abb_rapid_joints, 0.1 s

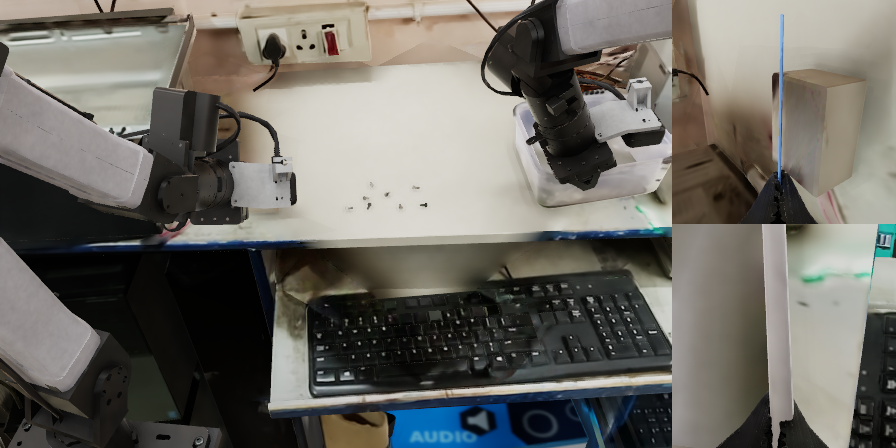R joints 26 124 95 -61 27 105, 402 -197 46, 20 -41 -89, -97 -21 -12, 3. L joints -12 81 26 19 -10 81, 360 257 72, 81 -2 -59, -59 -4 -81, 1. Camera -245 2 556, 73 15 -67, 13 -99 -8
T_ROB_R: MoveAbsJ [26.3,124.1,95.0,-60.6,27.2,105.3], vmax, fine, tool0;
T_ROB_R: g_MoveTo 3.3;
T_ROB_L: MoveAbsJ [-12.1,81.1,26.2,18.8,-9.5,80.6], vmax, fine, tool0;
T_ROB_L: g_MoveTo 1.2;

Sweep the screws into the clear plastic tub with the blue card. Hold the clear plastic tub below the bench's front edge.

T_ROB_R: MoveAbsJ [26.3,124.0,94.9,-60.5,27.2,105.1], vmax, fine, tool0;
T_ROB_R: g_MoveTo 0.0;
T_ROB_L: MoveAbsJ [-12.1,78.0,27.6,14.5,-9.8,80.2], vmax, fine, tool0;
T_ROB_L: g_MoveTo 0.3;
